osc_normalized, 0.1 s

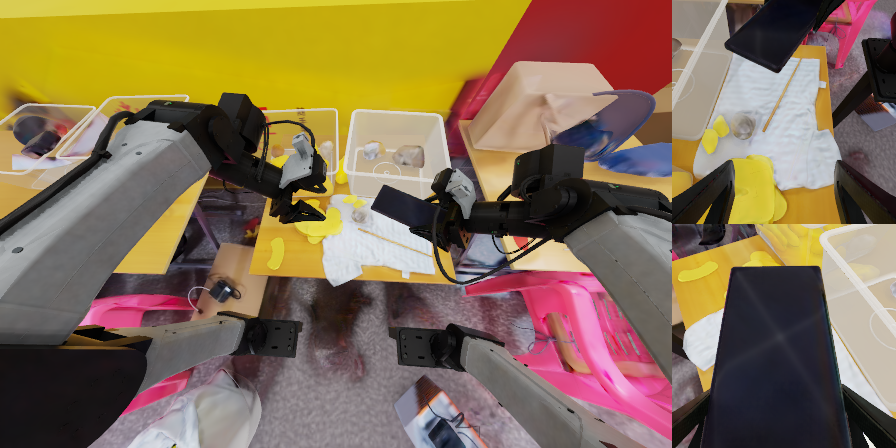R 262 -155 141, 35 68 -64, 89 -45 1, 76. L 267 66 181, 3 -76 -65, -100 -5 2, 66. Camera 57 10 509, 44 6 -90, 5 -100 -4

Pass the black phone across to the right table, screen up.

[0.004, -0.084, -0.006, 0.001, -0.001, -0.114, -0.12, 0.000, 0.000, 0.000, 0.000, 0.000, 0.000, -0.35]
